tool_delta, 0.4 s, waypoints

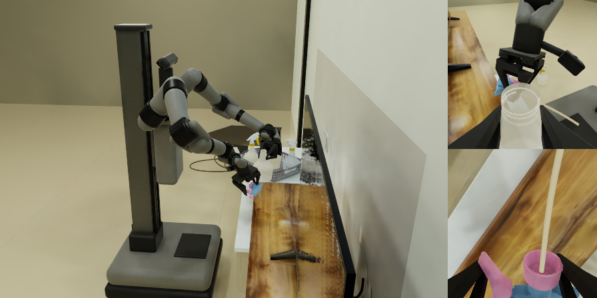R 116 769 1605, 33 92 20, 75 -38 54, 62. L 178 665 1721, -51 22 -83, -86 -2 52, 34. Base. Camera 892, 0 34 94, 100 0 0

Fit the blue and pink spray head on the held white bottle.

R516511474480490475459 L498502499500500499466
